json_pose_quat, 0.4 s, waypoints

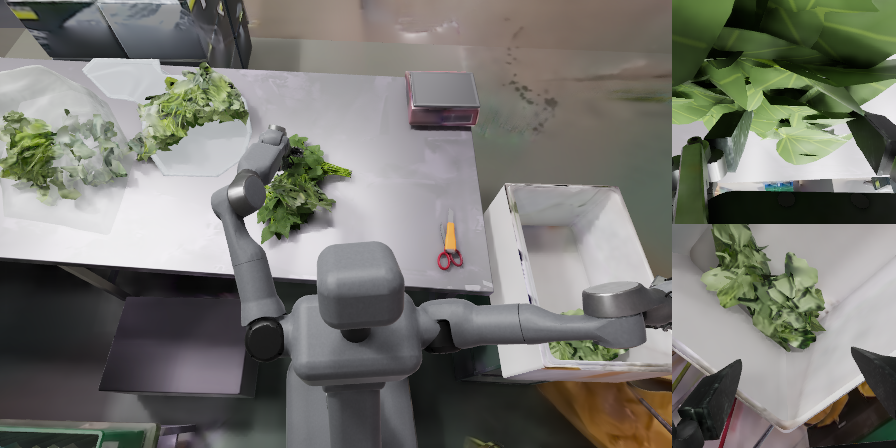R 29 -858 210, -3 -2 -100, 75 -66 -1, 87. L 794 190 64, 53 -11 -84, 25 97 3, 70. Camera -182 50 1251, 47 -2 -88, -5 -100 -1
{"right": {"position": [0.029, -0.858, 0.210], "rotation": [0.004, 0.912, 0.410, -0.017], "gripper": 0.087}, "left": {"position": [0.794, 0.190, 0.064], "rotation": [0.279, 0.124, 0.952, -0.021], "gripper": 0.070}}

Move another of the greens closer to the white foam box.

{"right": {"position": [0.029, -0.859, 0.210], "rotation": [0.003, 0.912, 0.410, -0.019], "gripper": 0.088}, "left": {"position": [0.794, 0.193, 0.063], "rotation": [0.277, 0.123, 0.953, -0.015], "gripper": 0.052}}
